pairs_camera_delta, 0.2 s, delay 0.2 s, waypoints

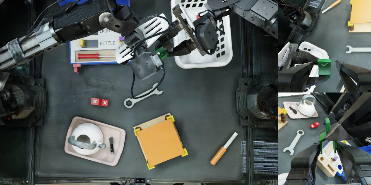R 68 -122 606, -78 48 40, -62 -66 -43, 31. L 59 -101 576, 57 28 77, -78 48 41, 45. Camera 857, -1 -4 -100

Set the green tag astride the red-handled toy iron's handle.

R: position x=+1 y=+0 z=+0 rotation rx=-0.1 ry=+0.3 rz=+0.2 grip=-31 | L: position x=+0 y=+0 z=+2 rotation rx=-0.3 ry=-0.1 rz=-0.1 grip=-45
